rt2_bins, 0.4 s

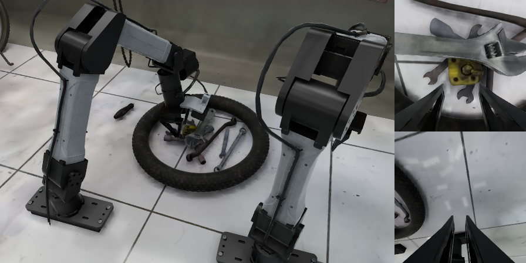R 261 -330 134, -1 1 -100, -26 -97 -1, 22. L 347 71 22, -1 -15 -99, -100 0 1, 62. Camera -339 -181 641, 72 21 -66, 28 -96 0

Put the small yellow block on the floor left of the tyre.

0 128 128 128 128 128 128 197 128 120 128 128 128 128 93
